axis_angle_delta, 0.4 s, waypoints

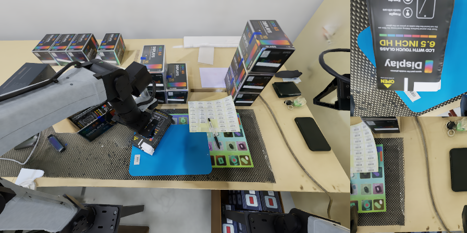R 274 -358 297, 44 1 -90, -1 -100 -1, 98. L 276 156 117, 0 -5 -100, -45 -89 4, 97. Camera 61 11 560, 52 4 -85, 4 -100 -2

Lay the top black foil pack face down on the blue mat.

right position: 0.0 0.0 0.0; gripper: 9.8
left position: 0.3 -0.4 -2.7; rotation: -0.29 0.70 -0.65 1.7; gripper: 9.8
